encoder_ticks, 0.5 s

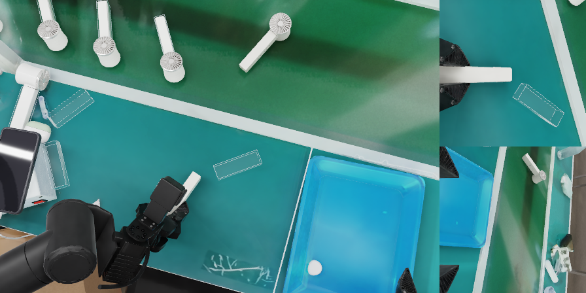R joints 62 -7 -45 -159 -29 43 28, 259 -335 218, 77 21 -60, 24 -97 -2, 108. L joints 18 47 -25 -140 73 55 54, 246 145 45, 45 -15 -88, -32 -95 0, 22. Camera 211 39 1013, 18 5 -98, 26 -97 0
2759,1966,1533,233,1713,2539,2370,108,2254,2585,1769,460,2875,2669,2666,22

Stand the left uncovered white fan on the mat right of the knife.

2759,1966,1533,233,1713,2539,2370,108,2256,2581,1751,482,2843,2654,2639,52
